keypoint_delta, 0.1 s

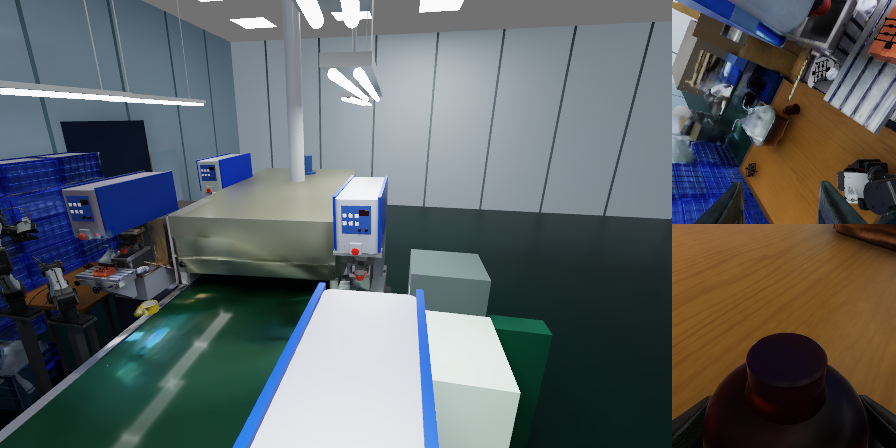R -1698 1078 1885, -35 35 87, 90 -11 41, 69. L -1604 600 1680, 33 48 81, 37 73 -58, 37. Camera 1119, 0 31 95, 100 0 0

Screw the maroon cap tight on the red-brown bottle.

R499508500535456537519471502 L500500500498497503501503498
